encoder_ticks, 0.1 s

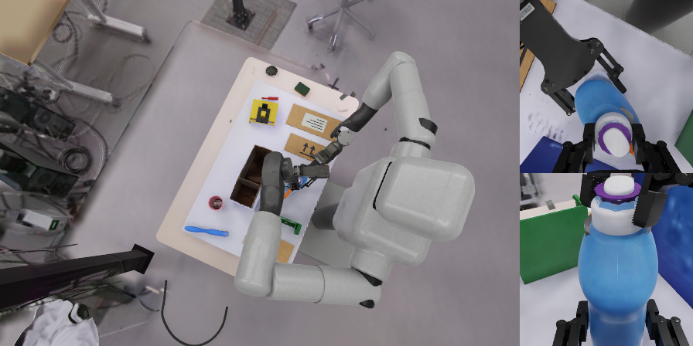R joints 53 64 -123 -112 36 -32 -11, 239 -44 87, 39 88 -26, 92 -40 0, 49. L joints -110 16 119 -103 -41 3 -61, 249 -26 182, -31 -16 -94, -44 90 0, 33. Camera 313 192 1240, 8 -17 -98, -91 -42 0
2656,2782,643,769,2462,1688,1920,49,799,2231,3397,876,1585,2088,1350,33

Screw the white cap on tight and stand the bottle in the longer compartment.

2655,2782,644,770,2462,1688,1920,70,799,2231,3397,876,1586,2088,1350,0
